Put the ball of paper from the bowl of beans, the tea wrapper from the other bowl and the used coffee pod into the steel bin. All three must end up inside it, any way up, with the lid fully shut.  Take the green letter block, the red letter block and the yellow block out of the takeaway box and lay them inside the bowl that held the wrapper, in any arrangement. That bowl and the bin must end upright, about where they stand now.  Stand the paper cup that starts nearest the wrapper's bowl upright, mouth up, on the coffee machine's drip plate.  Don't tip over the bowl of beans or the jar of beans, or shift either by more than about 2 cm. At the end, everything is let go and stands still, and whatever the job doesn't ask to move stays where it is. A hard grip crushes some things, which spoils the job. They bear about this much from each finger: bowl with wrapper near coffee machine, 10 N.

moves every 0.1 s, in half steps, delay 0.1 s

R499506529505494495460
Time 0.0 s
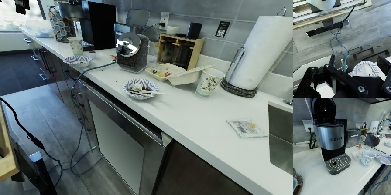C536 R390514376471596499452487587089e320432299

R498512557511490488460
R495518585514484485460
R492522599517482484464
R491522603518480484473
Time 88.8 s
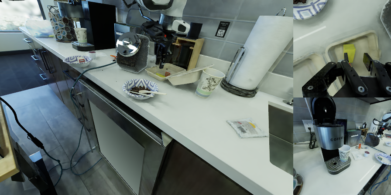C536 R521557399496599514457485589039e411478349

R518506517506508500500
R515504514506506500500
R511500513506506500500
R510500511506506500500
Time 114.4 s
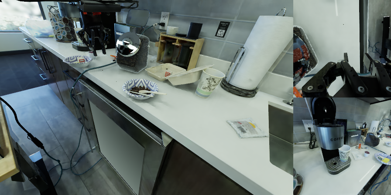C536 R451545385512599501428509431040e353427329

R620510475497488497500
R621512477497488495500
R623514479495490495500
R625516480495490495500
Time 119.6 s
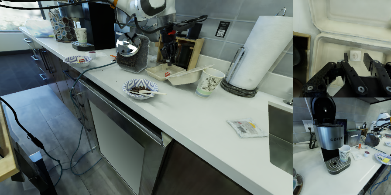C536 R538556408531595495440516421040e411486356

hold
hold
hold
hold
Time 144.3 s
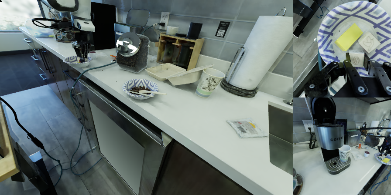C536 R413569420487599500504500600031e361433346

hold
hold
hold
hold
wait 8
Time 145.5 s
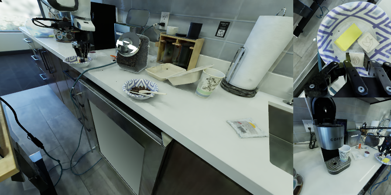C536 R413568420488599500504500600031e361432346

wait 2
R499500498500500500514
R499500498500498500508
R499500498500498500508
hold
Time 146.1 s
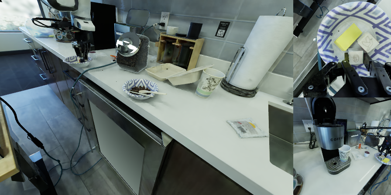C536 R413568420488599501504500600038e361432345

hold
hold
hold
hold
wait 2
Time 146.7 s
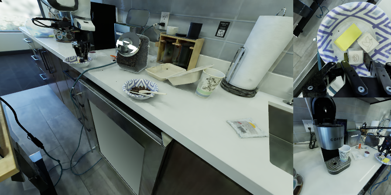C536 R413568420488599501503500600039e361432345

hold
R500452498
R500402500
R499388510501482494500
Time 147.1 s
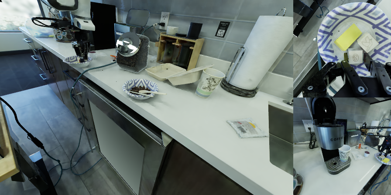C536 R412566420488599501503500600039e360432344

R500392523505468489500
R499426527506456485500
R499460529504450483500
R500484531504448483500
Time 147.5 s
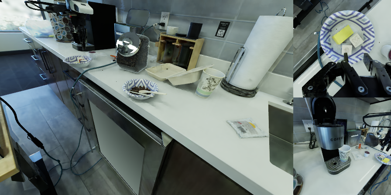C536 R412551424492600504488495599039e353429338

R504496534505446481500
R507500537507446479500
R507502539507446479500
R505504538509446480500
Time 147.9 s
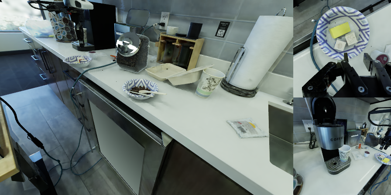C536 R411549429498600506462494592039e352428338

R505504538509446480500
R504506540509446480500
R504506542510446478500
R502508548510446478500
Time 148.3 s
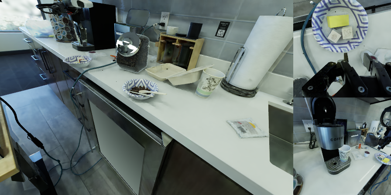C536 R411548434504599511438493578039e351428338

R501510554510446478500
R501518560507452481500
R501522560506460485500
R504526559505468487500
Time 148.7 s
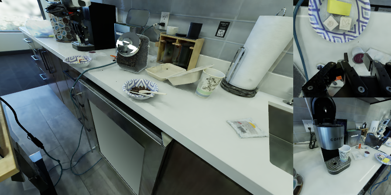C536 R409548441509598518420496560039e351429339

R507526555505474489500
R510522550502480490500
R511518546501486494500
R510516544501490494500
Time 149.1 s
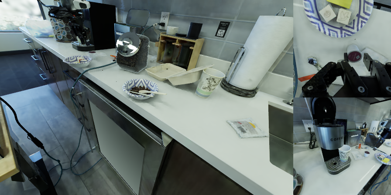C536 R408550446510597521413499549039e353430342

R510516542501494496500
R510518542501494496500
R510520542501496496500
R511518540
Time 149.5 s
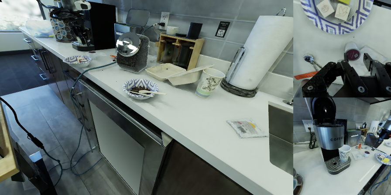C536 R408551448510597521412499548039e354430344

R510516533
R509514529
R510512525
R511510523
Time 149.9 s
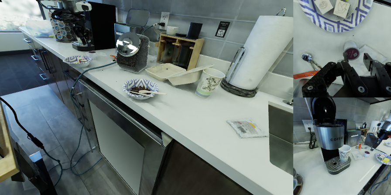C536 R408552450510597521412499547039e355431345

R511510523
R507510520
R505508514
R504506507
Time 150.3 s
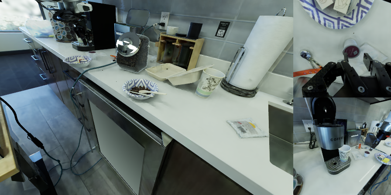C536 R409553452511597522411500545039e356432347

hold
R502498499
R501496496
R499496496
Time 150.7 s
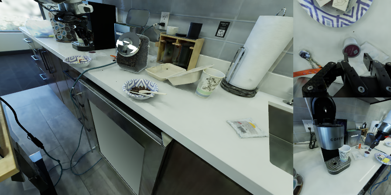C536 R410553453511597522411500546039e357432348

R499496496
R499498496
R499498496
R499498496
R499498496
R497498495
R497498495
R497498495
R497498495
R497498495
R497498495
R497500495
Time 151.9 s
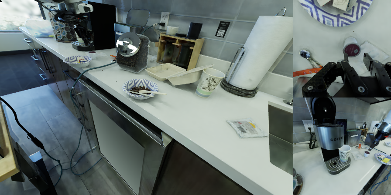C536 R410553453512597522412500547039e357432348

R497500495
hold
hold
hold
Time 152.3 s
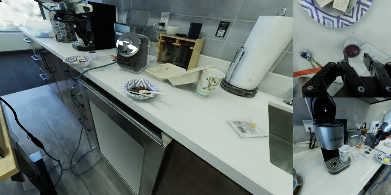C536 R409553453512597522412500547039e356432348

hold
hold
R503526505500500500535
R506544508500500500535
R508550510500500500533
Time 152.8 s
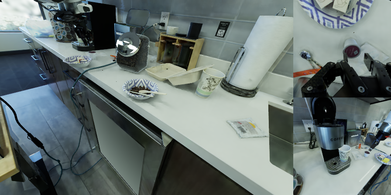C536 R409554452512597522411500546046e357432348

R510556517502500500523
R511556521502500500514
R513550522502500499506
R513544522
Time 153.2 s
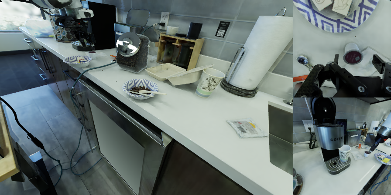C536 R409560452511597521411500546074e359434350

R513538524
R511534523
R513530524
R513530524
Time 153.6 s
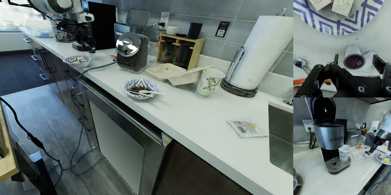C536 R410564453512597521411501546074e360435353

R513528524
R513524524
R512520526
R513516524
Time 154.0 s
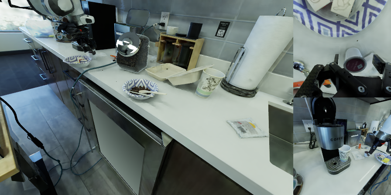C536 R410566453512597521411501546074e361436354

R513512524
R513512524
R513512524
R512512519
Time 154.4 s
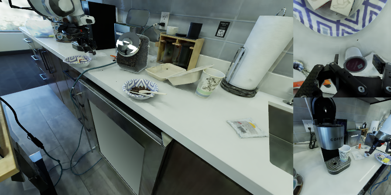C536 R410567454512597522411501546074e362437355

R509510515
R504506507
hold
hold
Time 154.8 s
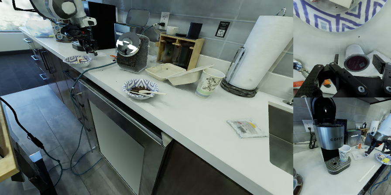C536 R411569456512597522411500546074e363438357

R499496498
R499496496
R499496496
R499496496
R499496496
R499496496
R499496496
R497496495
R497496495
R497496495
R497498495
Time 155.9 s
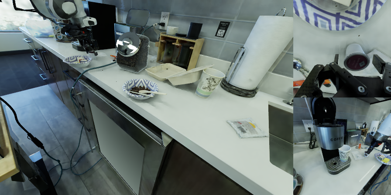C536 R412568456512597522411500546074e363438357

R497500495
R497502495
R497502495
R497500495
hold
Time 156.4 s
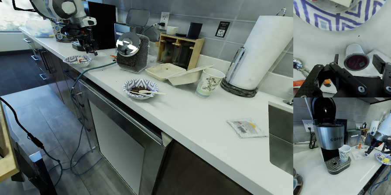C536 R411568456512597522411500546074e363438357

hold
hold
hold
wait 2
R500502500500500502460
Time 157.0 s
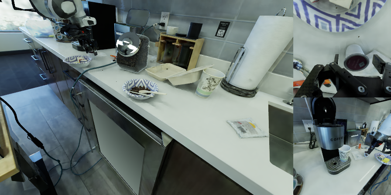C536 R411568456512597522411500546074e363438357

R500502500500500502460
R500502500500500502460
R500502500500500502460
R500502500500500502460
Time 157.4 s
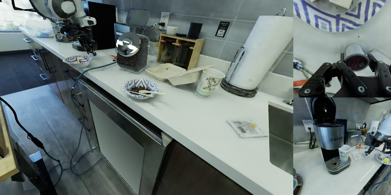C536 R411568456512597522411500546052e363438357

R500502500500500502460
R500502500500500502460
R500502500500500502460
hold
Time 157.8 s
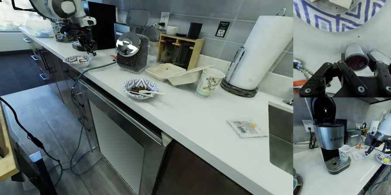C536 R411568456512597522411500546050e363438357

hold
hold
hold
R500452502
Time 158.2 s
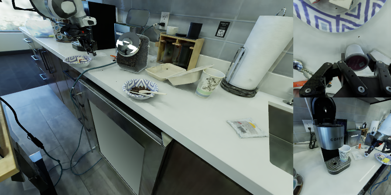C536 R411568455512597522412500547050e363437356

R500404502
R506356508500500498490
R512326511503502495490
R531328518508504494490
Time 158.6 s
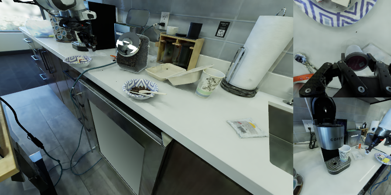C536 R412557456511597521412500547050e360435352

R547344524510508492490
R568376534513510491490
R584402544513514489490
R593424550515516489490
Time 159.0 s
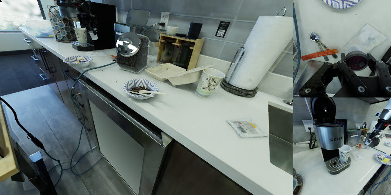C536 R418534459515596525413501550050e355431345

R597434556515518489490
R601440558513520489490
R604444563513522489490
R606444564514522487490
